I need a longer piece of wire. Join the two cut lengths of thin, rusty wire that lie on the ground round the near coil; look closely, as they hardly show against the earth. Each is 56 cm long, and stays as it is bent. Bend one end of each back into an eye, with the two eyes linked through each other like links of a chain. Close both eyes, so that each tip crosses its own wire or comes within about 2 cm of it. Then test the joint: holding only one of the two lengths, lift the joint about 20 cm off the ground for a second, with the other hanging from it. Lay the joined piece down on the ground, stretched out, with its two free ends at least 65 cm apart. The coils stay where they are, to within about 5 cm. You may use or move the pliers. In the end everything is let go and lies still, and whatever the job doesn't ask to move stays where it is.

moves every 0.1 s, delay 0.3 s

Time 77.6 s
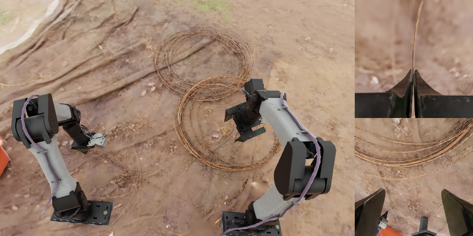C557 R563685359498598522538521410087 L395735351524595479491480402001

L501496501506500497500
L502494502510500495500
L502489509515500494500
L503486516519500494500
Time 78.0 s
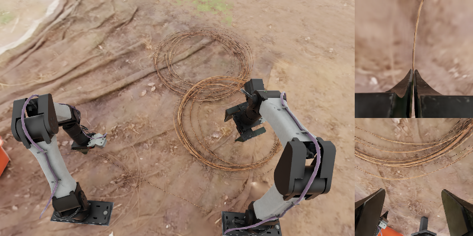C557 R563685359498598522538521410087 L395736350524594478491479403001

L504484521520500495500
L506486523518500497500
L506488524516500498500
L506489523515500499500
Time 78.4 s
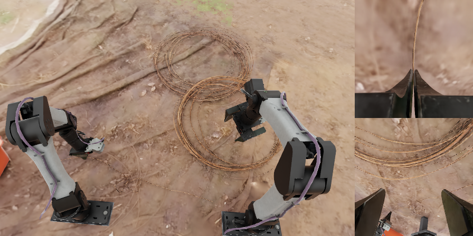C557 R563685359498598522538521410087 L396735344530593480490482402001

L504490523513500500500
L502489523512500500500
L500489524512500500500
L500489523511500500500
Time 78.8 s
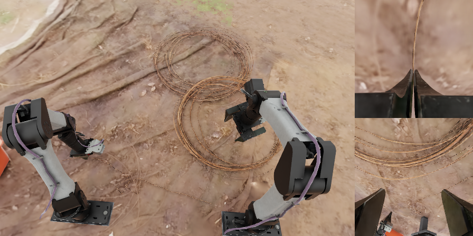C557 R563685359498598522538521410087 L398735344532593485490488401001

L500489523511500500500
L500489522511500500500
L500491520509500500500
L501495513506500500500
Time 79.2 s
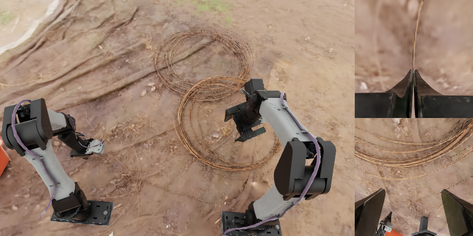C557 R563685359498598522538521410087 L398735344533594487490490401001

L501499507
L501500503
hold
hold
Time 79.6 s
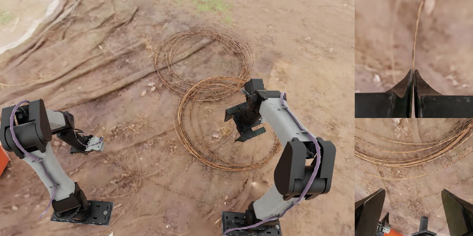C557 R563685359498598522538521410087 L398732349533594495491498400001

hold
hold
L499500500500500501525
L499500500500500501525
L499500500500500501519
